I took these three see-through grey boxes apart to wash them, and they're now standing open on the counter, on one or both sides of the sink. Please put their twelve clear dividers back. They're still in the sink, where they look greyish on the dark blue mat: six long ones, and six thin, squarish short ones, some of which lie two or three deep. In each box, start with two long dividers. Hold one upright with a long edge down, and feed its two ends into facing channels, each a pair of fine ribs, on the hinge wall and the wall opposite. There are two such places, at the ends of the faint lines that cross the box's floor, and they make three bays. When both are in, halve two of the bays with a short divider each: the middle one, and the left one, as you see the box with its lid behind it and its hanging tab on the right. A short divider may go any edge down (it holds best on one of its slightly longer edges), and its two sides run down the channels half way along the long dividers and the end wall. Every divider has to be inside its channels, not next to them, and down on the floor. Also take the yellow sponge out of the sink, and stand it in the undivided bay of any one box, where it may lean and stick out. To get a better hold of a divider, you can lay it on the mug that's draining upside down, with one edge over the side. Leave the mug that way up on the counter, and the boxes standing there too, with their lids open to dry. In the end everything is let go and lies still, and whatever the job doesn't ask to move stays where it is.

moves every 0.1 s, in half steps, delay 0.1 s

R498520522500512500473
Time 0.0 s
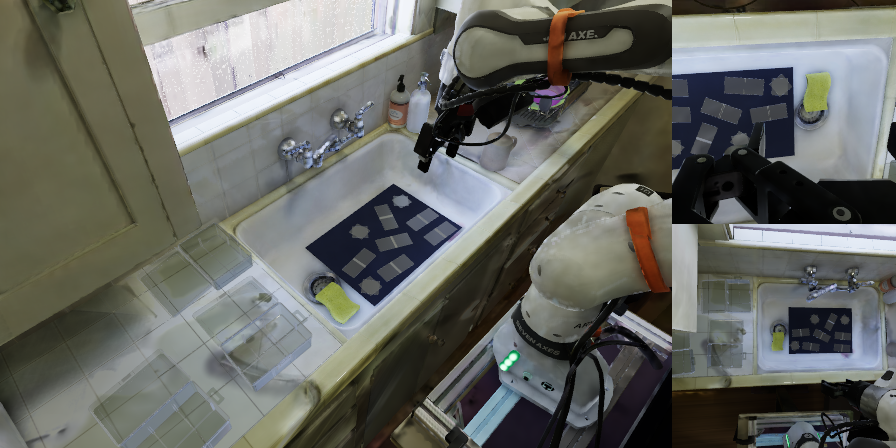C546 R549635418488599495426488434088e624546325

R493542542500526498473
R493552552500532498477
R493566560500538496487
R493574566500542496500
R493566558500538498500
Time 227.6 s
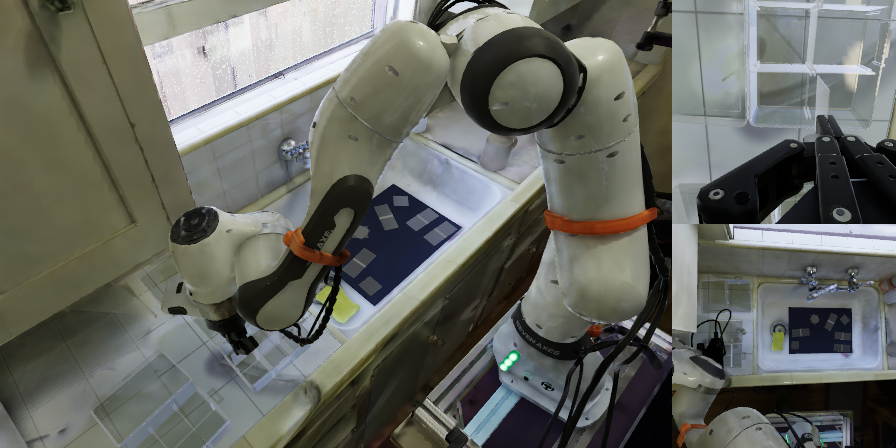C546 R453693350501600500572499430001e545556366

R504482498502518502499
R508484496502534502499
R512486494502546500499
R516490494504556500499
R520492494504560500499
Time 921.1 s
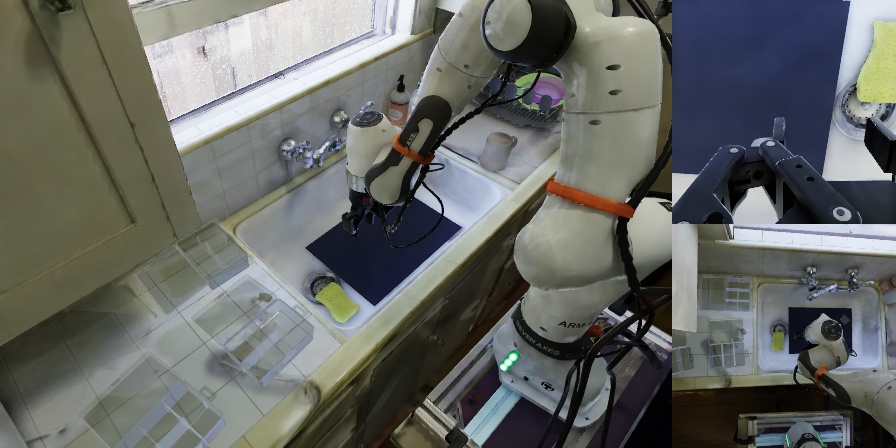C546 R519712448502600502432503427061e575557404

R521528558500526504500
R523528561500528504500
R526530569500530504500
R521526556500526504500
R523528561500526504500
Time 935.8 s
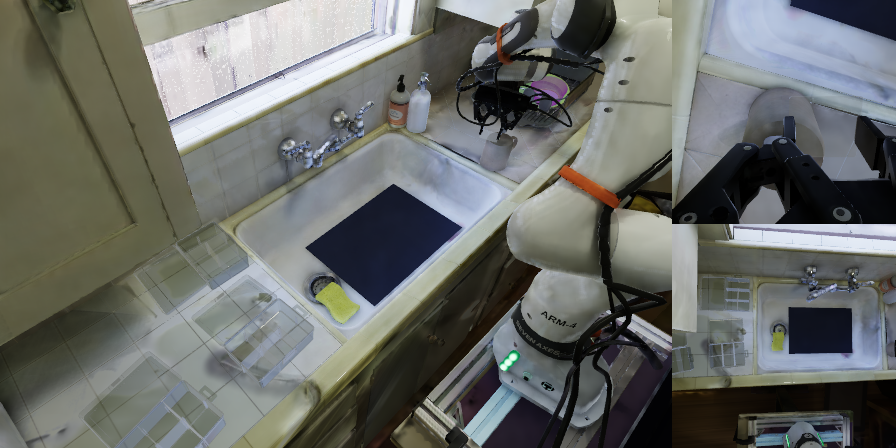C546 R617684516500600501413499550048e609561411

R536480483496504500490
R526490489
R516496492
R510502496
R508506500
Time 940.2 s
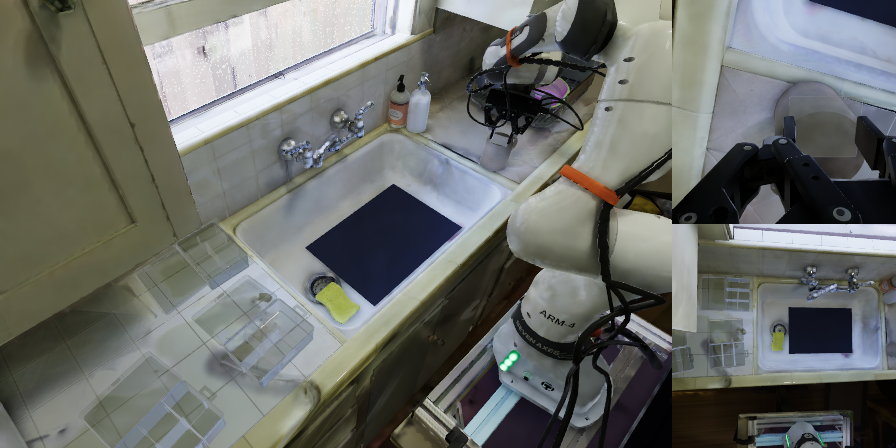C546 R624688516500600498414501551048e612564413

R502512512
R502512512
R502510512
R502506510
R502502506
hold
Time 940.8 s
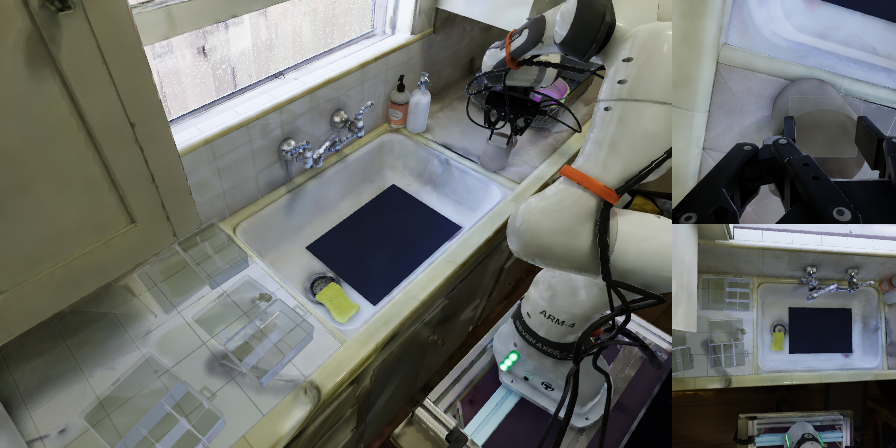C546 R624690517500600499414500552048e612565414

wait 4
R500500498
R500502498
hold
hold
R498502498500502500514
R498502498500502500512
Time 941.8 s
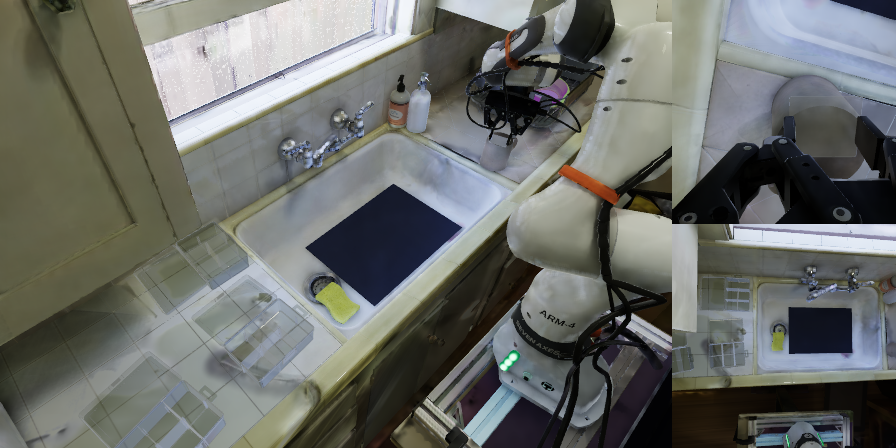C546 R624690517500600500414500552048e612565414

R498502498500500500512
R500502498500500500506
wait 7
R498482496
R498464496
R492446486
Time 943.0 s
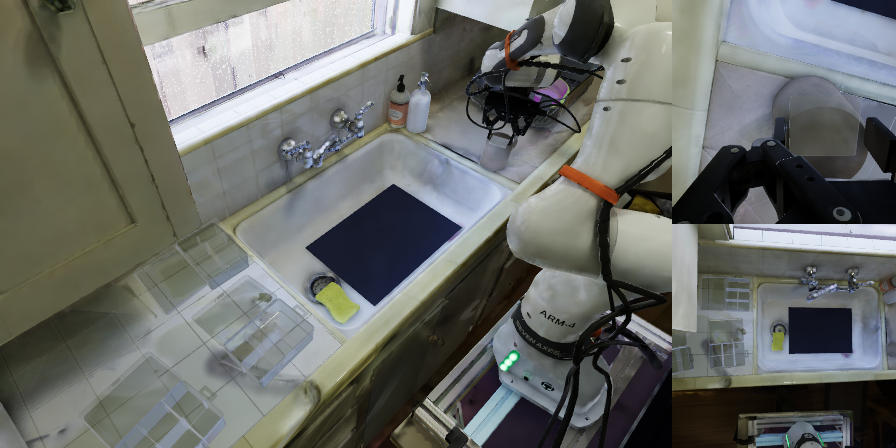C546 R624690518500600500415500552061e611565414

R487430476
R479434464492490494500
R473446451488482488500
R473464449484472480500
R475480449483466474500
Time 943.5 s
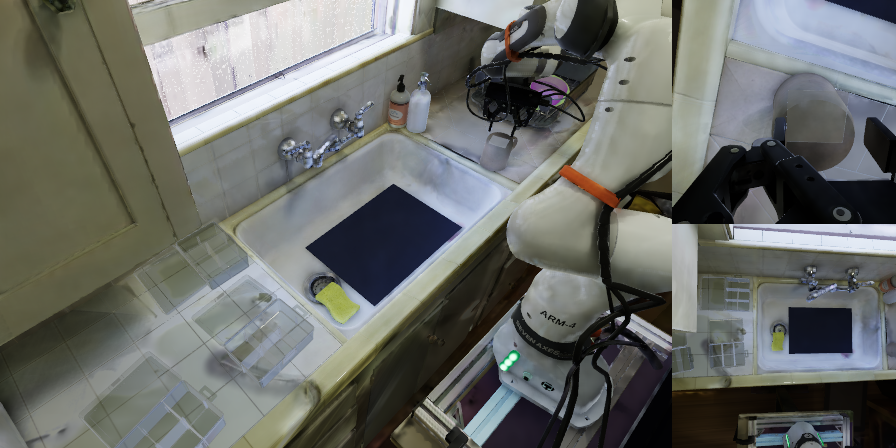C546 R622681516506600499411506546061e609561411

R481490450483462470500
R485492452483460466500
R489492454485460464500
R489488454487460464500
R491486454489462464500
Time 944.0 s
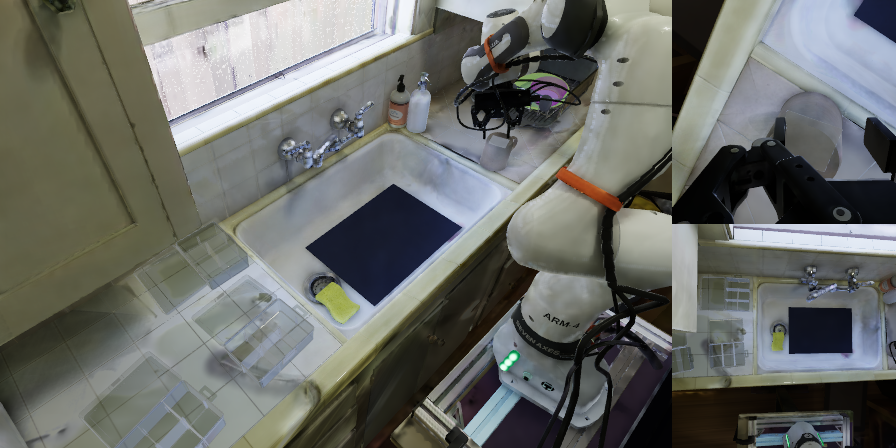C546 R618683511525597495406525523061e603559410

R491484454491462464500
R493484456493462462500
R495484458497462462500
R495486462499462462500
R495488464503462464500
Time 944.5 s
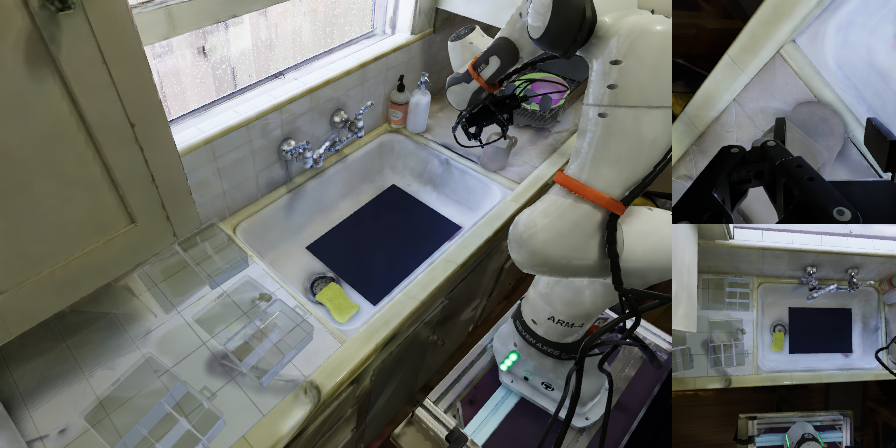C546 R615683505550587502414550496061e596557408

R495490470505460464476
R497492474507460466476
R498494478509460466480
R498494482511460468490
R500496486513460468500
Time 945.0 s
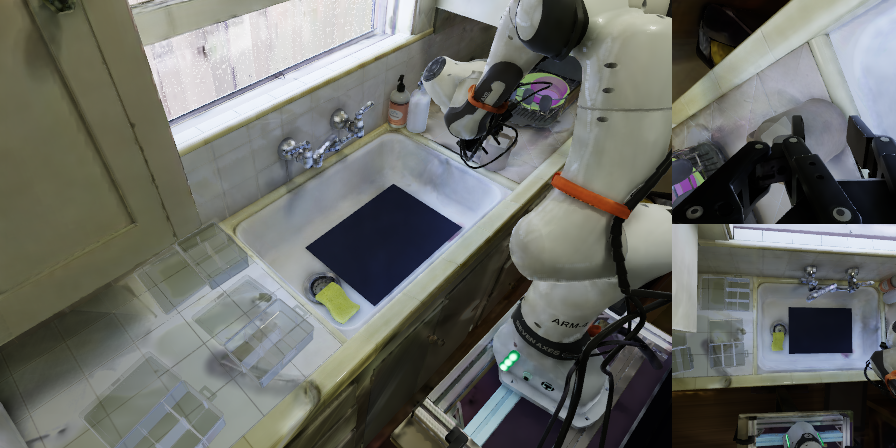C546 R614685503566572521431569477036e590555406

R500496488515460468500
R502496492517460470500
R502498494519462470500
R504498498521462470500
R506500500521462470500
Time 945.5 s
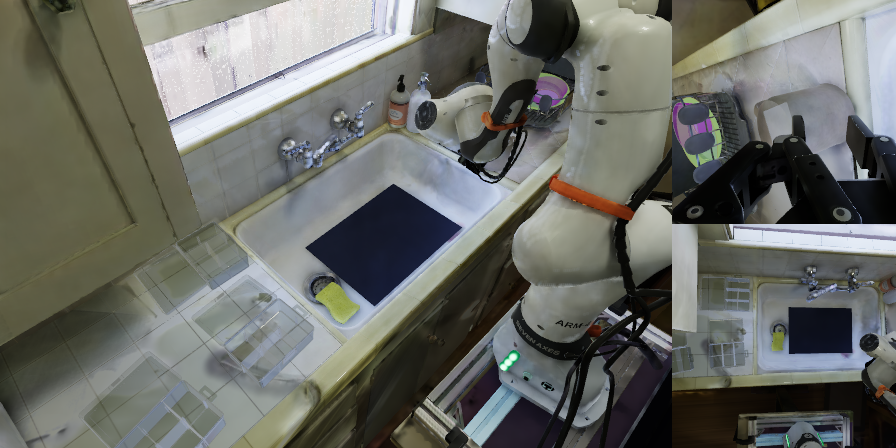C546 R613687502569556546453583469036e586556406

R506502504523462471500
R506502506525464471500
R506502510525466475500
R504500512525468477500
R504496514524472481500
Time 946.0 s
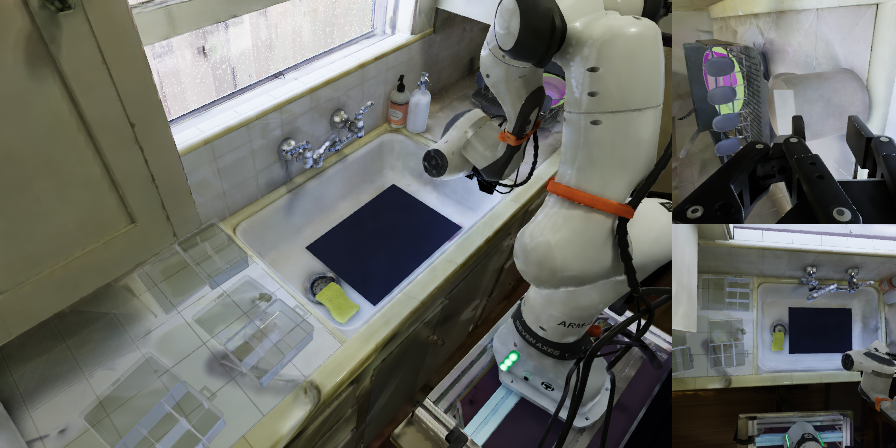C546 R614690502562538569475593472036e584558407

R506490516522476483500
R506488518520478486500
R506488518520480486500
R507486522518484488500
R509488522516486490500
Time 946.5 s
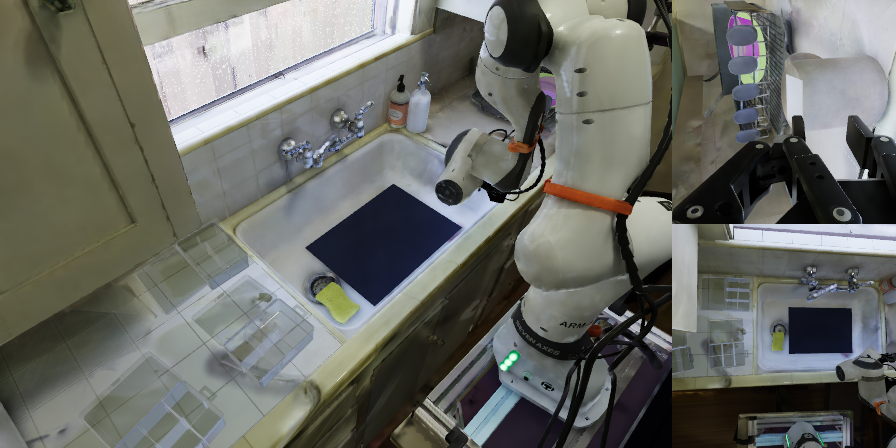C546 R615690504554525580486597479036e582561410

R511490528512490494500
R513490530508494496500
R511488528506498496500
R509488530506498496500
R509490532506500498500
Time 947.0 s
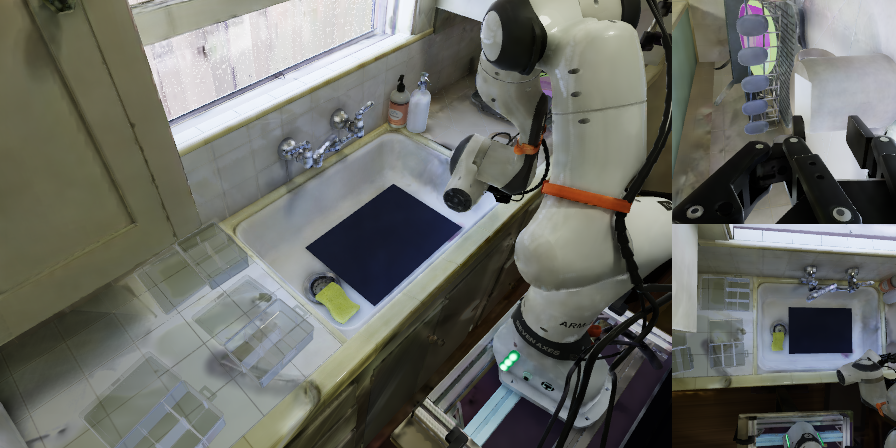C546 R617689506551521583489598482036e582563412

R511492532
R513492532
R515494532
R513496530
R511496524
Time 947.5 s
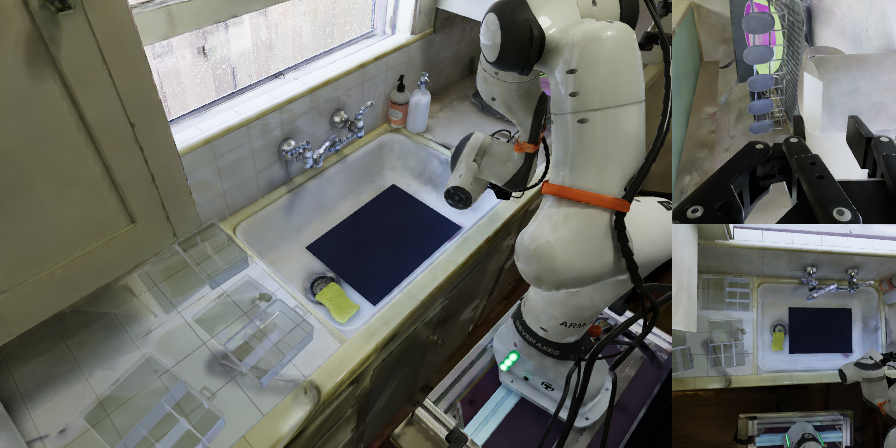C546 R618688509551520584490598483036e582563413

R510498520
R508500518
R508500516
R508500516
R508500514
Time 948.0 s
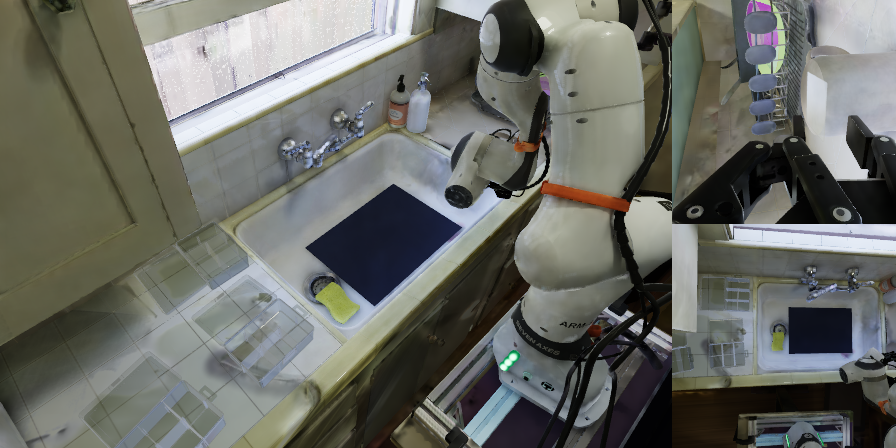C546 R618688510551519584490598484036e582564413

R504500510
R500502506
R496502502
R494500498
R496500498
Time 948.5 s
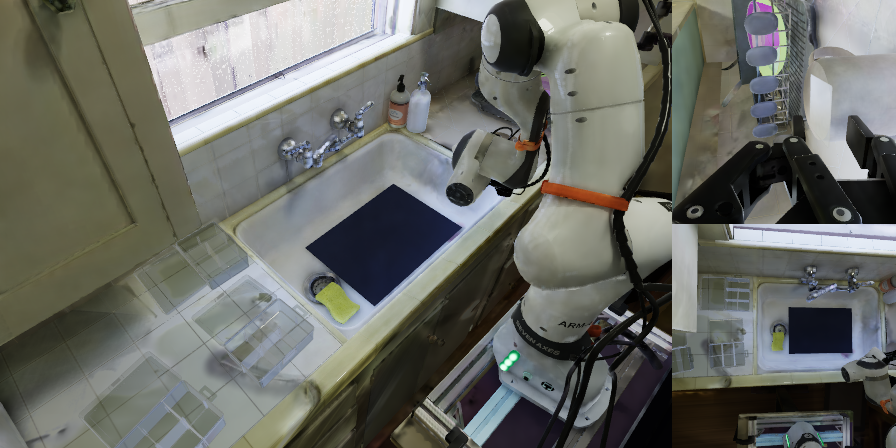C546 R619688512551519584489598484037e583564414

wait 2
R502498498
hold
R504498502
R508496506
R510496510
R510496514
R510498518
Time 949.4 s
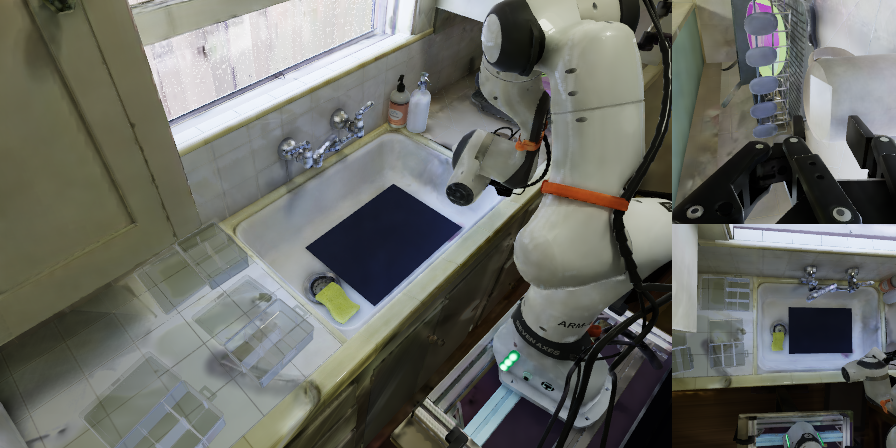C546 R620688512551519584489598485037e583565414

R510498520
R508500516
R506502512
R502504508
R500504506
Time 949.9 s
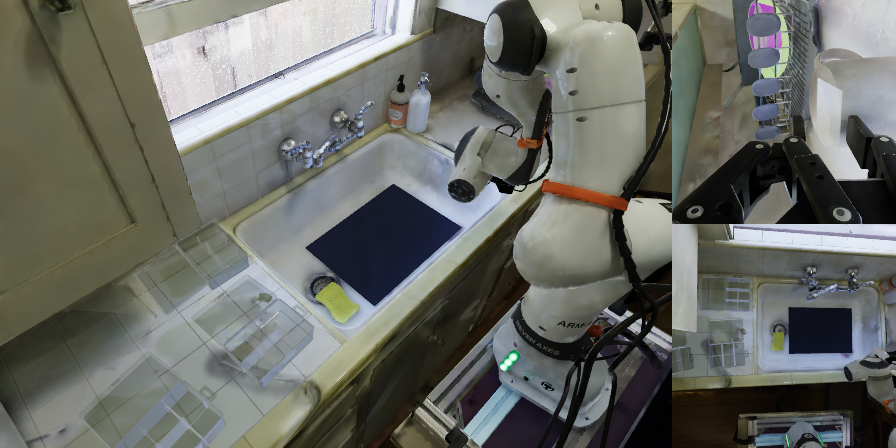C546 R621687514551519584489598485037e584565414

R500502504
hold
hold
hold
hold
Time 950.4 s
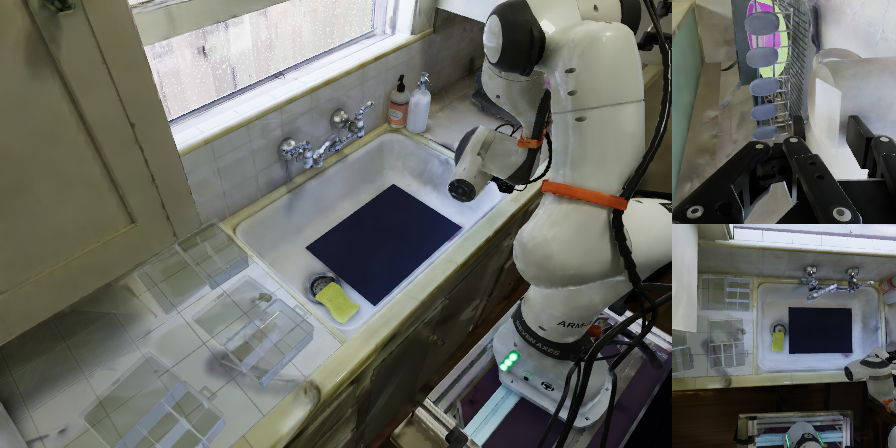C546 R621688515551519584490598484037e584565415

hold
hold
R498498500500498500463
R498498500500498500463
R500500498500500500467
R500500498500500500477
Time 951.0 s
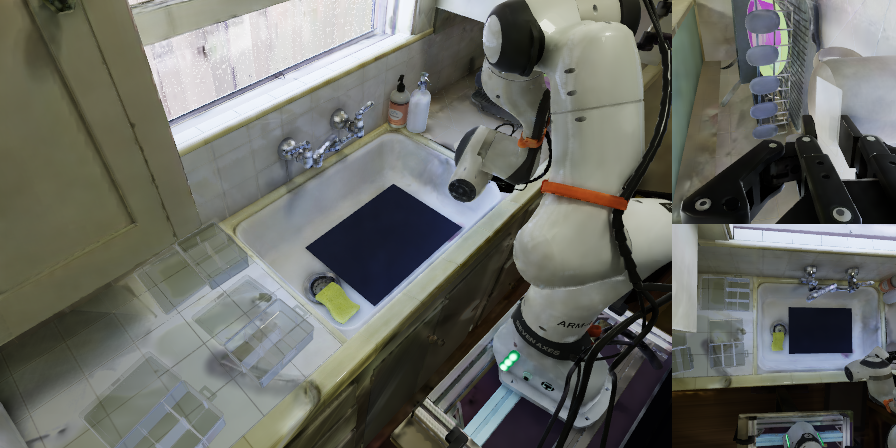C546 R621688515551519584490598484012e584565415

R500500498500500500488
hold
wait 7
R492480488
R483458478498498502499
R461450461496494504499
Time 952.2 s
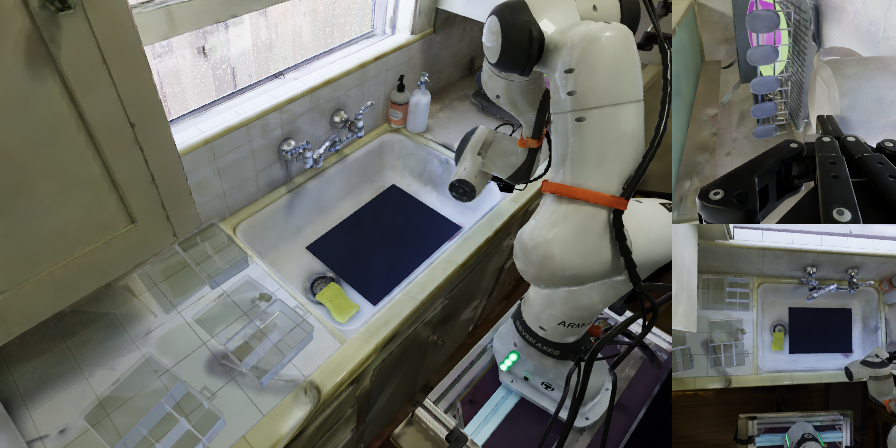C546 R621688515550519584490598484001e584564413

R441444447492492504499
R445450451494492504499
R437460445492490504499
R431470440490488504499
R423478434488486504499
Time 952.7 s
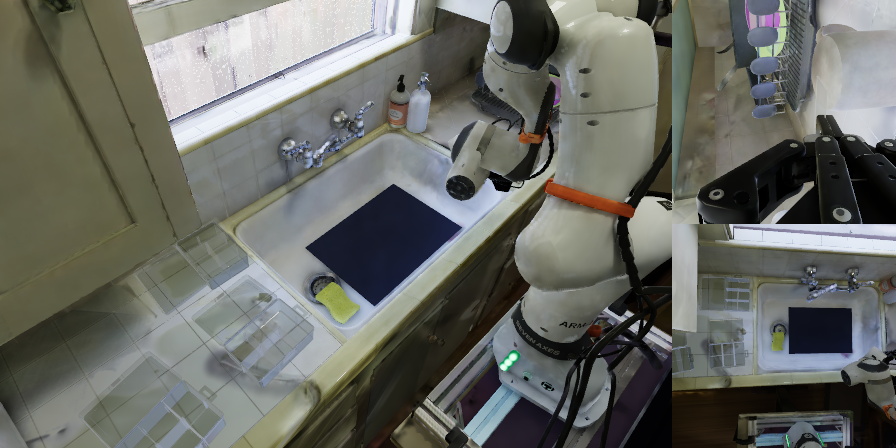C546 R611683509546524586488597479001e583558407

R439478449492490504499
R439476449492490504499
R435476447490488504499
R427478440488486504499
R441476451492490502499
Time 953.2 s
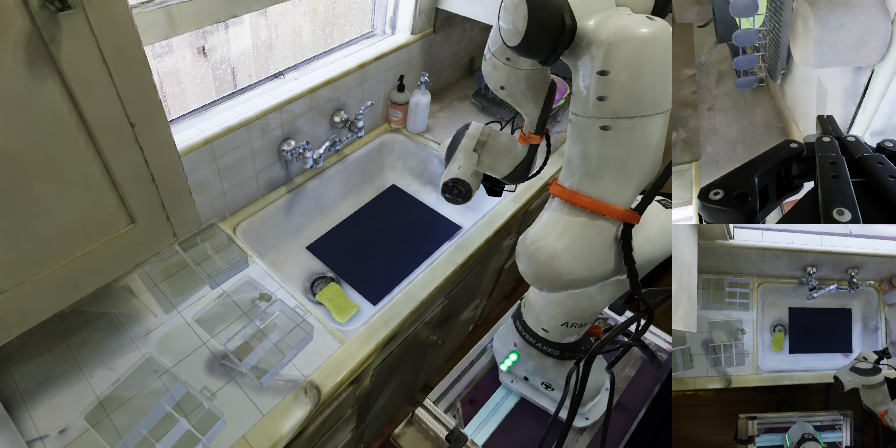C546 R598683498537533587487594470001e582552400

R439474449492490502499
R437476447492490502499
R427478440490488504499
R443476451492492502499
R441474449492492502499
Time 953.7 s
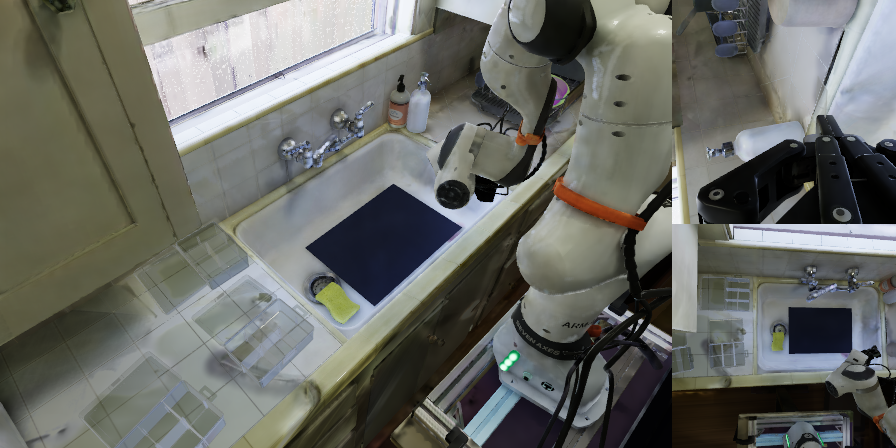C546 R586683491529539588487592463001e582548394

R439474447490492502499
R429476442490490502499
R445476453492492500499
R443474453492490500499
R441476449492490500499
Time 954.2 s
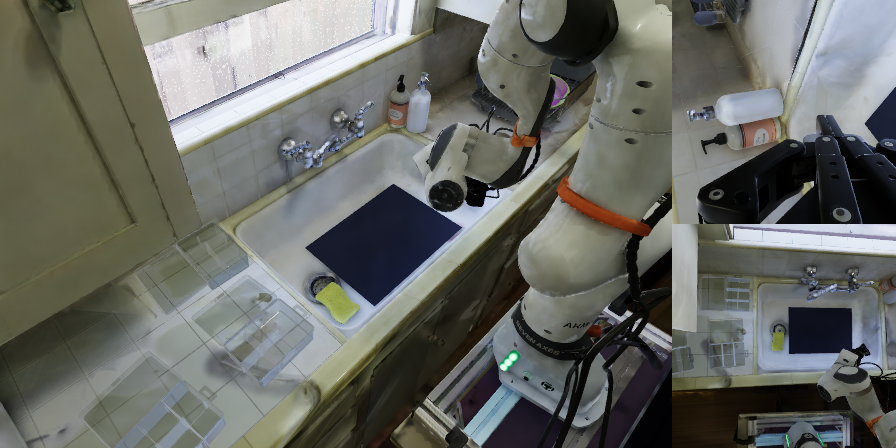C546 R572683481521546586489589455001e582544387

R431476444490488502499
R445476455494492502499
R443476453494492500499
R441476451492490500499
R431478444490488500499
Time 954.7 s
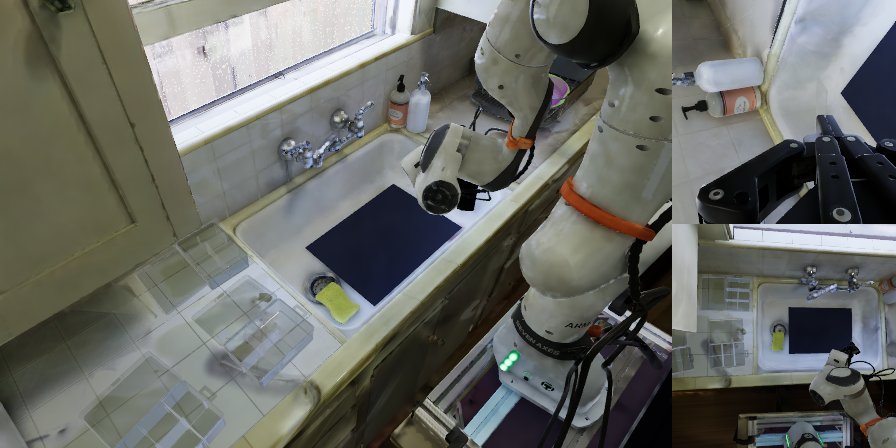C546 R560682472514552584491585449001e582542381

R445478457492492500499
R443476457492492500499
R441478453492490500499
R431478446490488500499
R445478457494490500499
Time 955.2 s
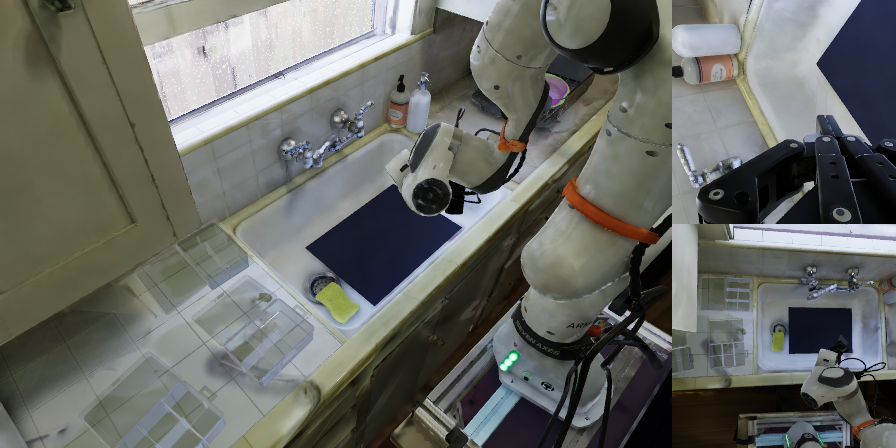C546 R549682464507558581494581442001e581541377

R443478455494490498499
R441480453492490498499
R433480446490490498499
R447480459494492500499
R443478459494490500499
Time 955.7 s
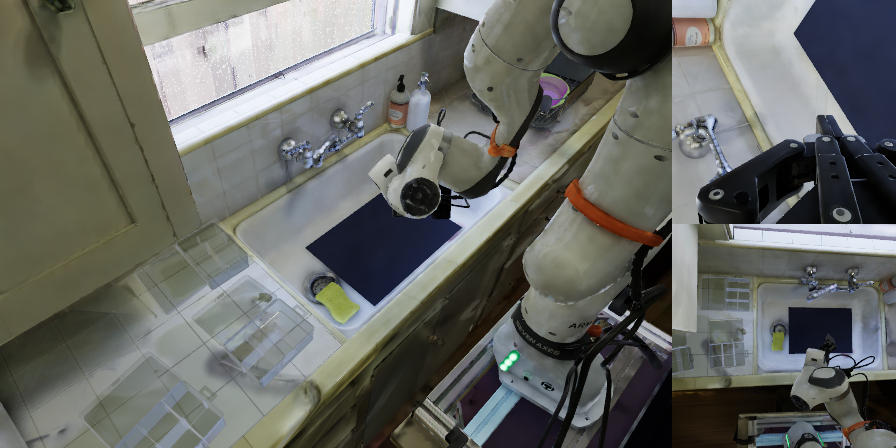C546 R537682455501564577499577436001e581540373

R441480455492490500499
R433482446490488498499
R445482461492490498499
R441480459492490498499
R439482457492490500499
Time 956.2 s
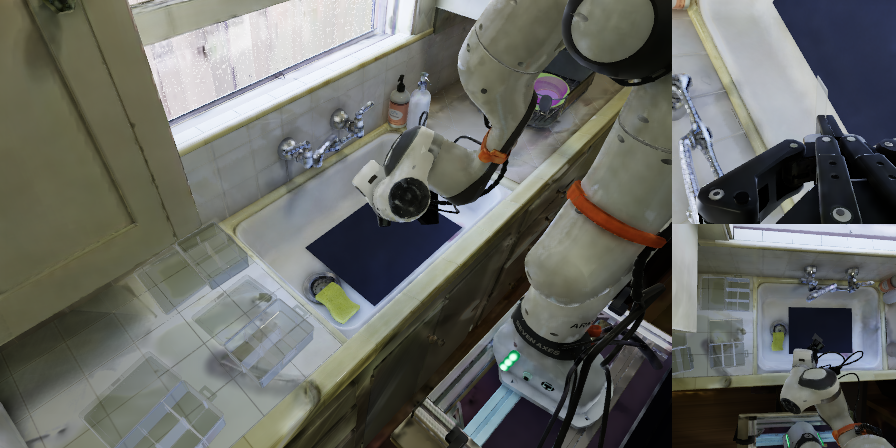C546 R525682444495570572505572431001e580539369

R431482448490488500499
R445482461494490500499
R443484457494490498499
R441484453492488498499
R433486442490486498499
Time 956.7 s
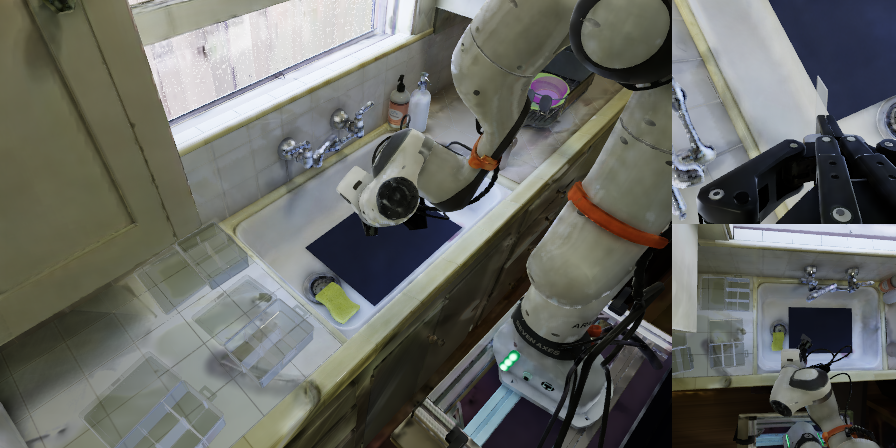C546 R515682434490574566510567426001e579539367

R445484459492490498499
R445484457494490498499
R445486451492490498499
R437488439490488498499
R449488453492490498499
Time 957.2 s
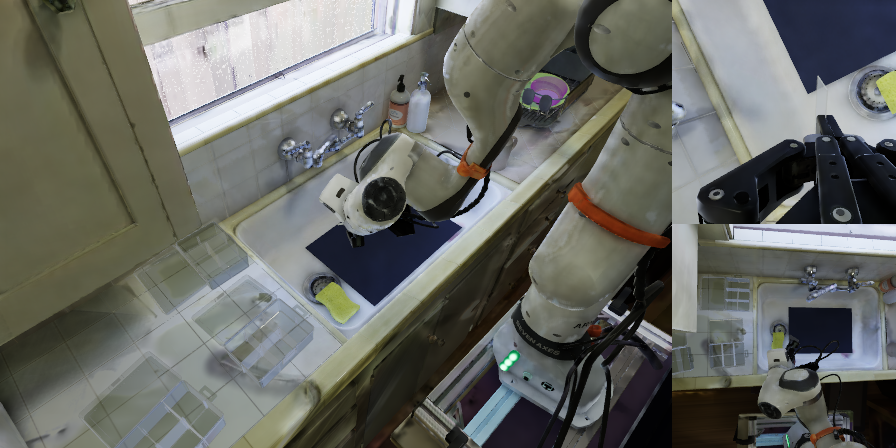C546 R505682423486579559517561423001e578539366

R449488451492490498499
R447490447492488496499
R439492437490488496499
R451492451492490496499
R449496447492490496499
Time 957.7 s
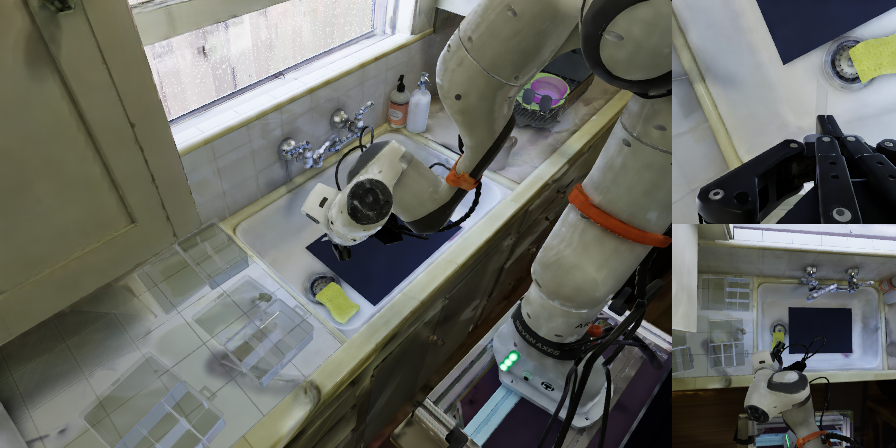C546 R497681413483583554524556421001e577539364

R449498443490488496499
R444502431488488494499
R451502447490490496499
R451502441490490494499
R449504437490488494499
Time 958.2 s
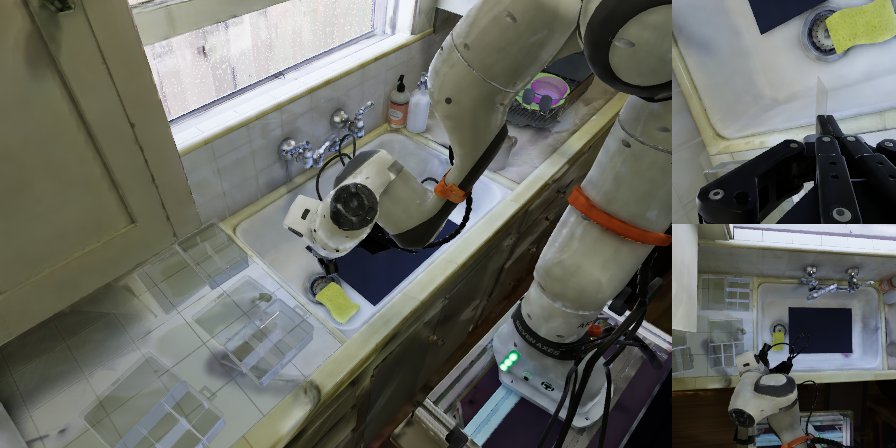C546 R488681400481586547532551420001e575539363

R446504427488488494499
R453504441490490494499
R453504437490490494499
R453506435488490492499
R450506425488488492499
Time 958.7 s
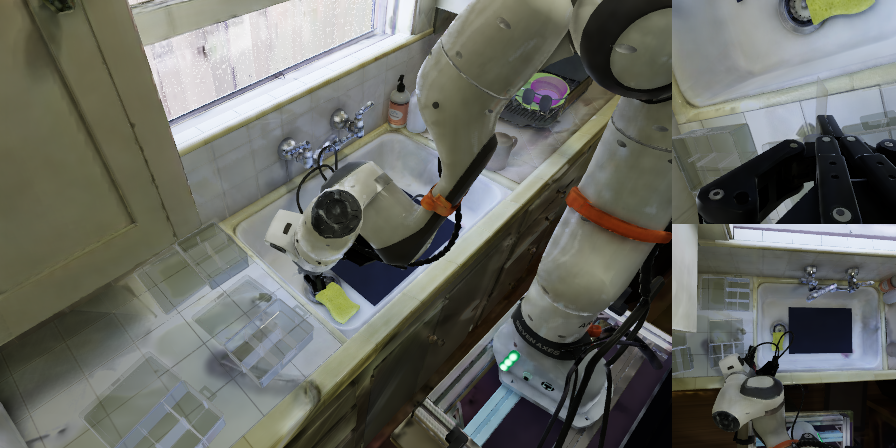C546 R481681387480590539539544419001e573540362

R457506439490490494499
R457506437492490492499
R456506433490490490499
R452506425490488490499
R459504439492490490499
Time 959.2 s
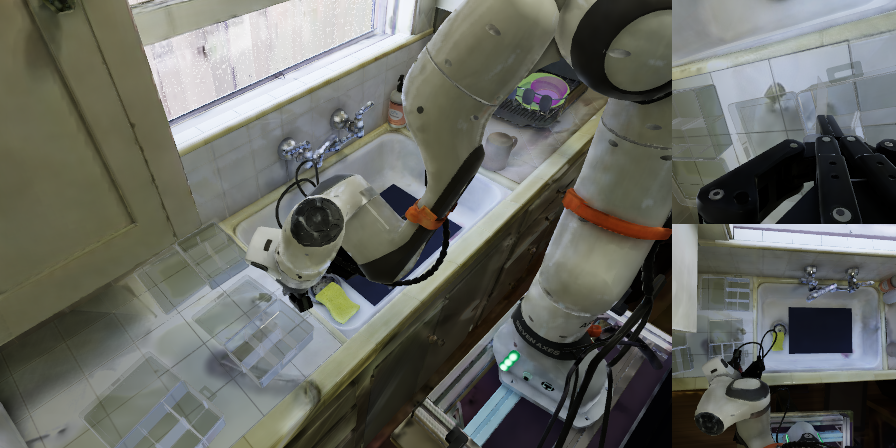C546 R474682375479592532546538420001e569541363

R459506437492490490499
R457506435492490488499
R452506425492490488499
R459506437494492488499
R458506433492492488499
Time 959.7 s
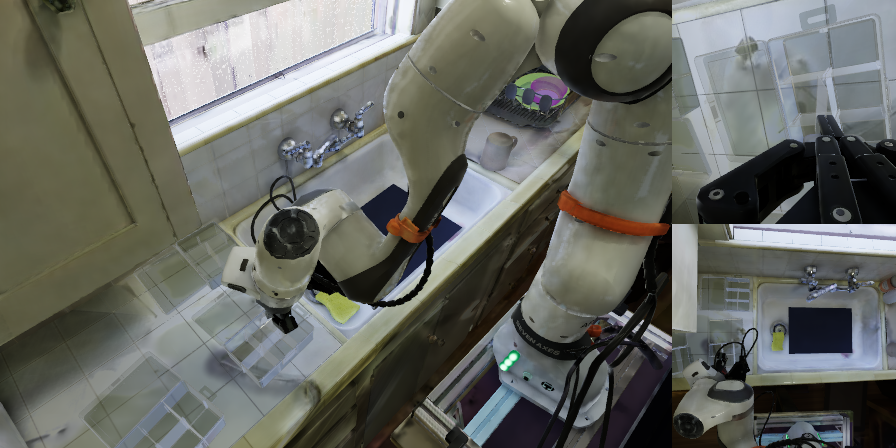C546 R467682362480595525554532422001e564543364

R458508429490490486499
R452508421490488486499
R461506437492490488499
R460506433492490488499
R458506429490490486499
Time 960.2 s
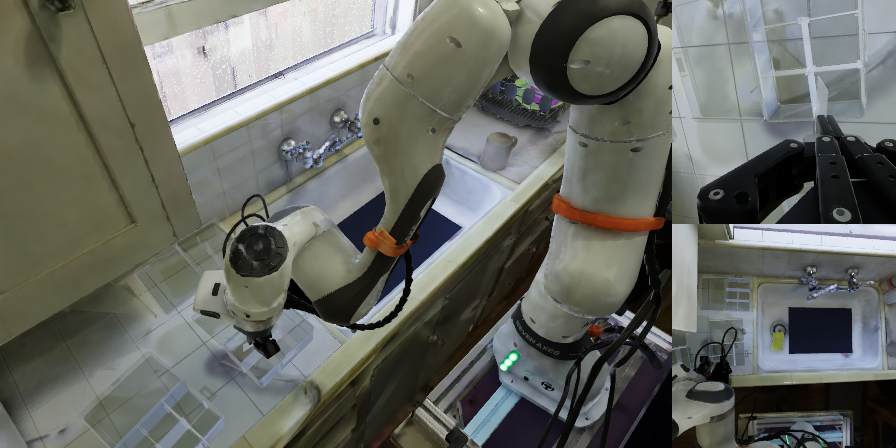C546 R459683348482597518562525425001e557547366

R452506419490488484499
R460506433492492486499
R460506427492490486499
R458508425490490486499
R454506417488488484499
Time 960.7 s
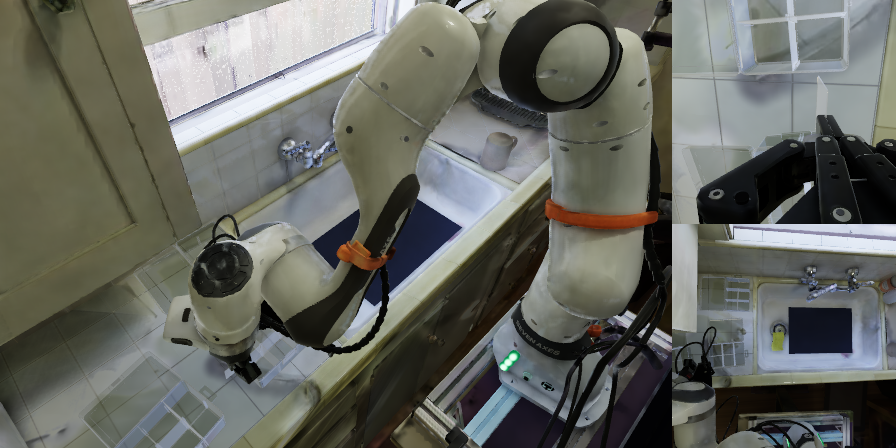C546 R453683336485598513568520429001e550552368

R462504431490492486499
R460504429490490484499
R458506425490490484499
R452504415490488482499
R462504431492492486499
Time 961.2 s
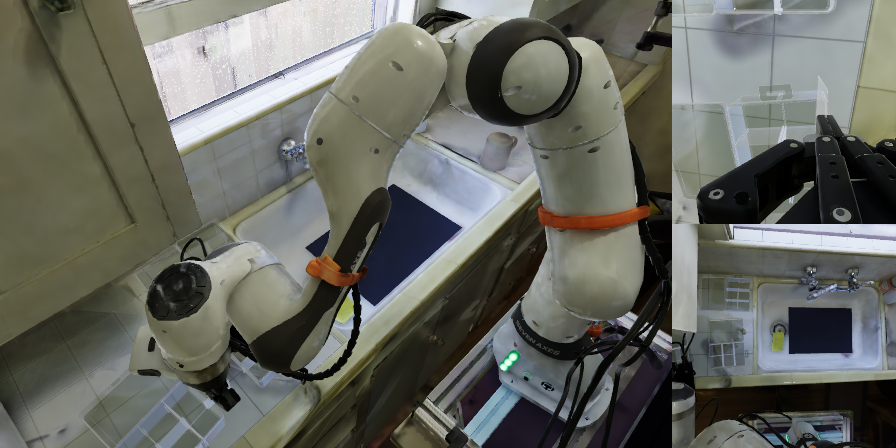C546 R445684322490599507574512434001e541559368

R456506429492492486499
R452508429492490484499
R452508433492490484499
R442512431490492484499
R437514435492494486499
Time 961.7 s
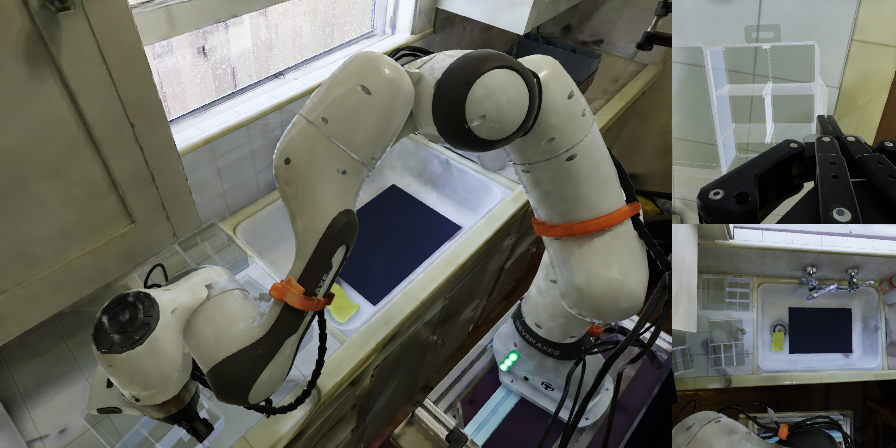C546 R437685310495600504579507439001e533568365

R449514451492496488499
R447516463494498488499
R449518475496500490499
R448516481498500492499
R462512485498500492499
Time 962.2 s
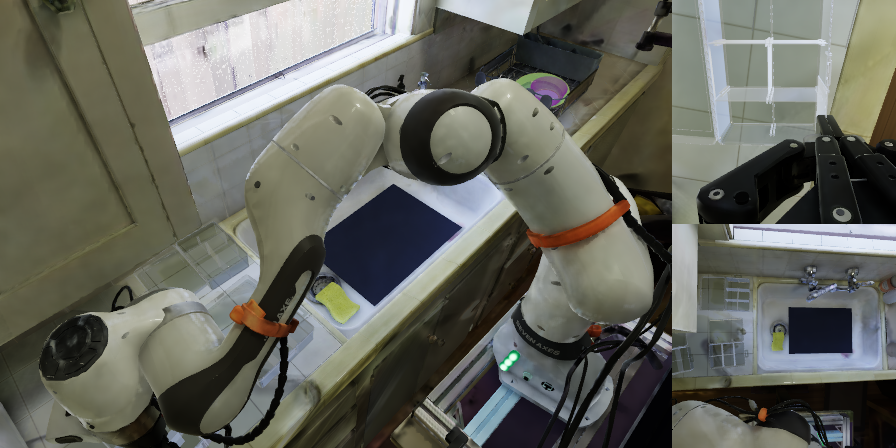C546 R428688303497600501581503441001e526578361

R468510487500500492499
R472508491500502492499
R474506493500502494499
R476506495500502494499
R478506496500500494499
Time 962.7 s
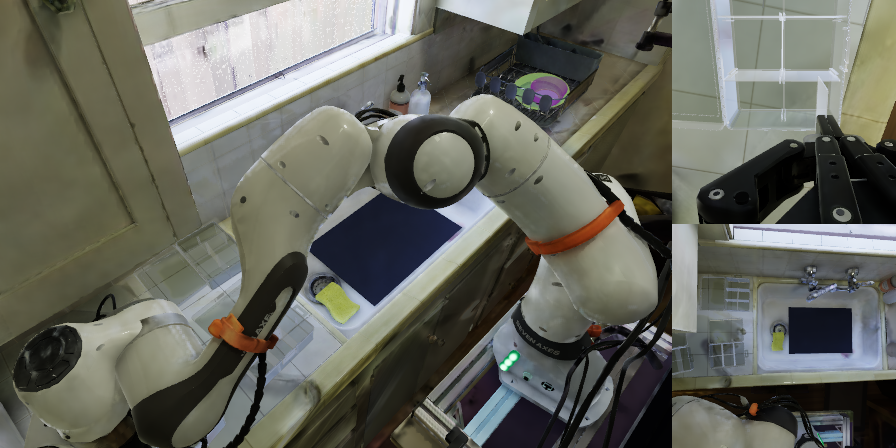C546 R423690301497600500581502441001e522584358

R480506498500500492499
R480506498500500492499
R484506498500502494499
R490504498500502494499
R496502500500502494499
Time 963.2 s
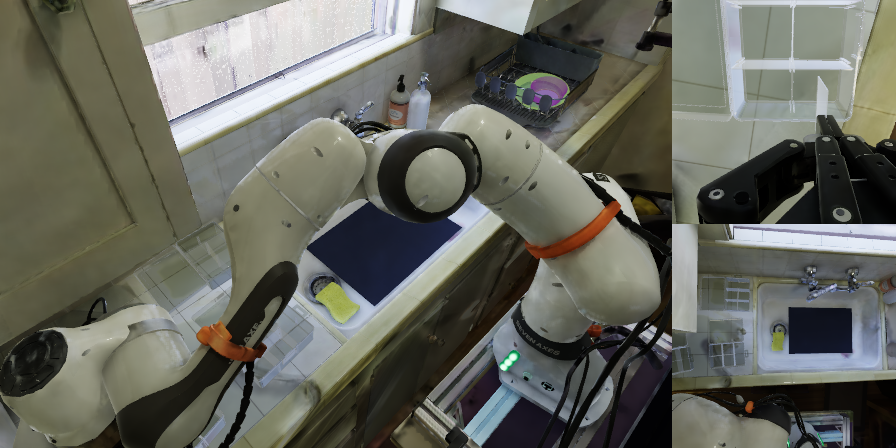C546 R420691300497600500581502441001e521587356

R500500502502500494499
R502500504502500494499
R502500504502500494499
hold
hold
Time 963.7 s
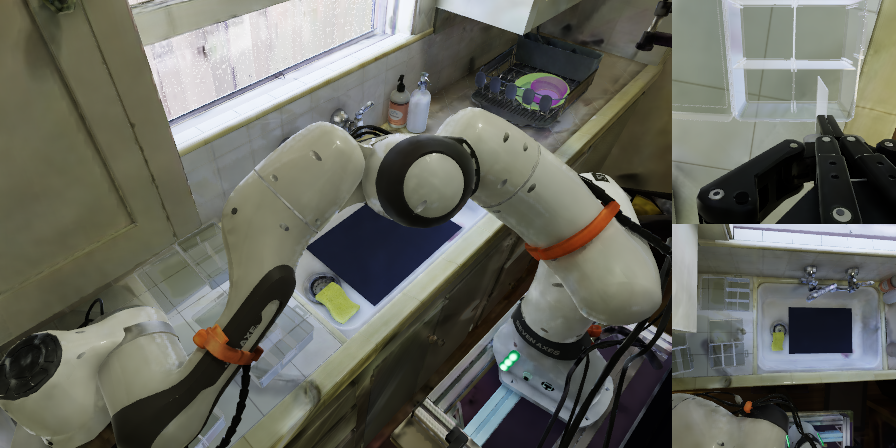C546 R420691300499600501581502441001e520588355

hold
hold
hold
hold
hold
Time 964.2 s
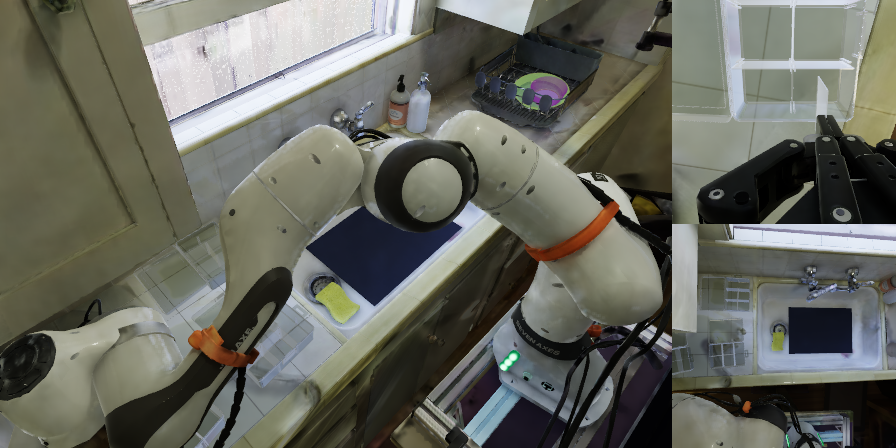C546 R420691300500600501581500441001e520589355

hold
R504498500500484500499
R506498500500468500499
R508498500500456500499
R510498500500450500499
R512500498500446500499
R512500500500444502499
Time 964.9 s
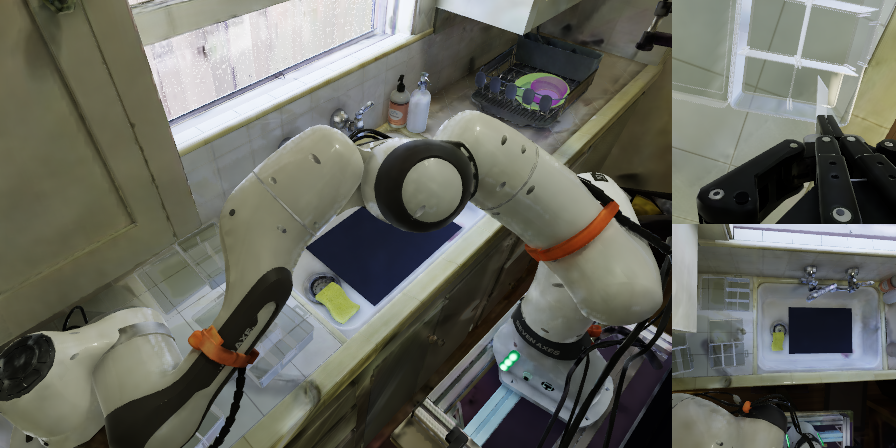C546 R420691300501600501593500462001e520589355

R512500502500442502499
R514502504500442502499
R514500504500442502499
R516500504500444502499
R516500502500444502499
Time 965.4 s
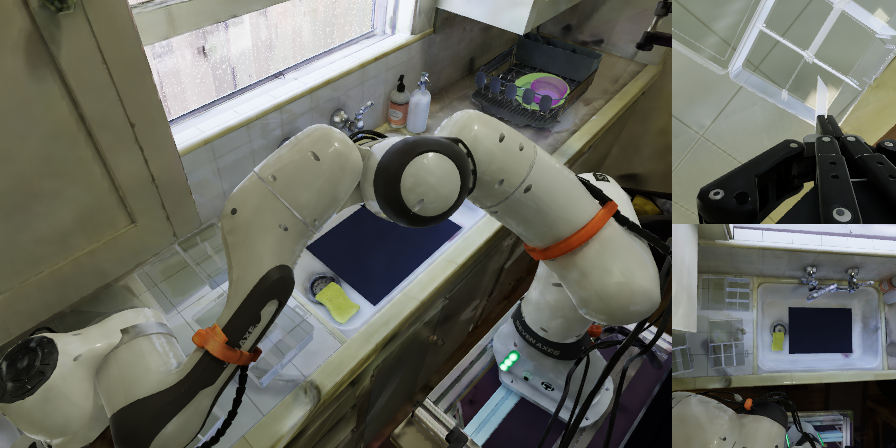C546 R421691299500600501600500497001e520589356

R516500502500444504499
R514500502500456504499
R512502502500468504499
R508504500500482504499
R506506500500490504499
